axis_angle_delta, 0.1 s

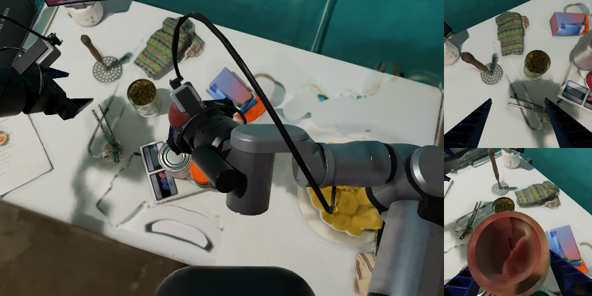R 424 57 200, 57 44 -70, 61 -79 0, 84. L 488 302 198, 44 -43 -79, -71 -71 0, 82. Camera 183 -14 910, 23 0 -97, 0 -100 0

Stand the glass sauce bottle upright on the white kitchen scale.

right position: -0.1 -0.1 -0.2; rotation: -1.00 -0.03 0.02 0.4; gripper: 9.8
left position: 0.0 0.0 0.0; rotation: -0.72 -0.69 -0.10 0.1; gripper: 8.2
